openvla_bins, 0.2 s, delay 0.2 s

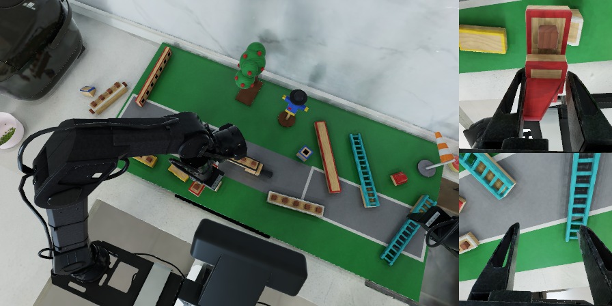R 449 172 568, 2 12 99, 71 69 -10, 53. L -70 63 630, -4 32 95, 85 51 -14, 31. Camera 740, 0 -29 -96

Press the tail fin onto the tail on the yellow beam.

145 125 139 123 128 126 136 106 117 127 129 127 126 0
